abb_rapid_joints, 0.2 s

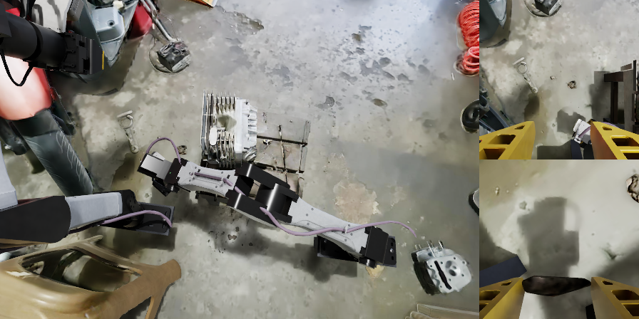R joints 77 164 127 -30 1 19, 137 277 210, 10 39 -92, 85 -51 -13, 47. L joints 13 78 99 -83 6 13, 279 359 640, 48 1 -88, -1 -100 -2, 40. Camera -14 9 1054, 29 4 -96, 13 -99 0
T_ROB_R: MoveAbsJ [77.0,163.5,127.4,-30.5,0.8,19.2], vmax, fine, tool0;
T_ROB_R: g_MoveTo 46.7;
T_ROB_L: MoveAbsJ [13.3,77.6,98.5,-83.2,5.9,12.9], vmax, fine, tool0;
T_ROB_L: g_MoveTo 39.7;

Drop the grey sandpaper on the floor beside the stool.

T_ROB_R: MoveAbsJ [78.6,167.7,130.5,-27.6,0.6,14.5], vmax, fine, tool0;
T_ROB_R: g_MoveTo 45.5;
T_ROB_L: g_MoveTo 40.2;
